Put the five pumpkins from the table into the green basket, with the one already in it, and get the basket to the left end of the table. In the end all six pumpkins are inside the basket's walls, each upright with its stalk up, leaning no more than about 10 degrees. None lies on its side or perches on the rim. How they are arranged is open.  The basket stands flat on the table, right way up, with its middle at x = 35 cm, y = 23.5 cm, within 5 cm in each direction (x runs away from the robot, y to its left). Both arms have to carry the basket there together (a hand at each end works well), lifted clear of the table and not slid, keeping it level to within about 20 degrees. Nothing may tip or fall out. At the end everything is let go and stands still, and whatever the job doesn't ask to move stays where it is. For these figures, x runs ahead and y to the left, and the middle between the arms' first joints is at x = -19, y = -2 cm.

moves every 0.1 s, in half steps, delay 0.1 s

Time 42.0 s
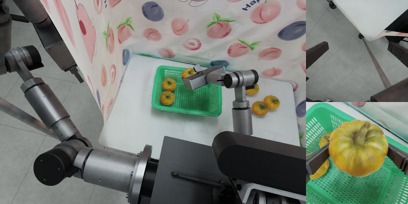C564 R550688377478577560591495541075e589666275 L440622336503600499554498416093e400599327

hold
R500512502
R502524502
R502530502500502502490
R500528502e522516503
R500528500e526516506
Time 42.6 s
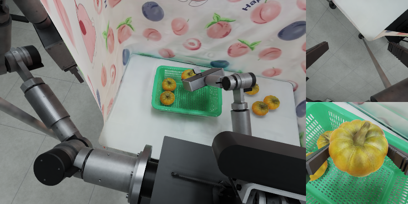C564 R549693377477577560592496540075e590668274 L440622336503600499554498416093e400599327

R504524502
R502524502
R500528500
R500530500
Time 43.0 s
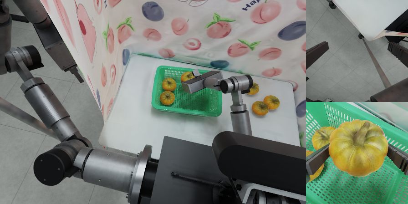C564 R550698378477577560592496540075e593670274 L440622336503600499554498416093e400599327

R500528500e518512503
R500528500e522512505
R502518500
R500518500
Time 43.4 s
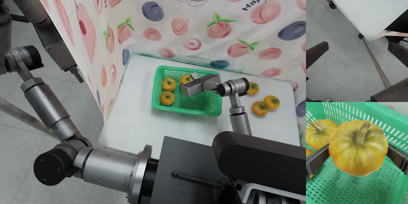C564 R550703378477577560592496540075e596673273 L440622336503600499554498416093e400599327

R500526500
R500530500
R500528500
R500516500
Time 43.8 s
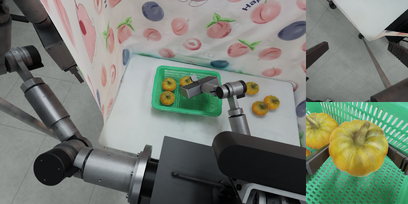C564 R550709378477577560592496540075e597674273 L440622336503600499554498416093e400599327

R502518500e514506503
R500524500e516508501
R502528500
R500526500
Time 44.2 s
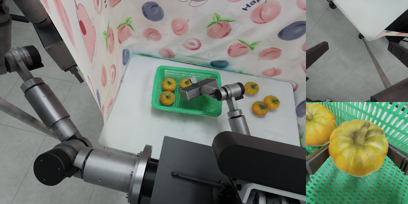C564 R550713378477577560592496540075e598676272 L440622336503600499554498416093e400599327

R500526500
R500520500
R500514498
R500506500500500500514
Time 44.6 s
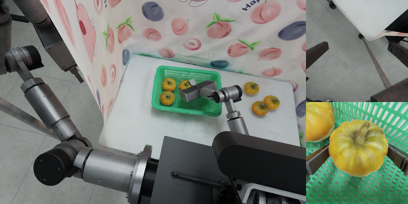C564 R549717378477576560592496540075e599677271 L440622336503600499554498416093e400599327

R500504500500500500514
R500502500500500500508
hold
hold
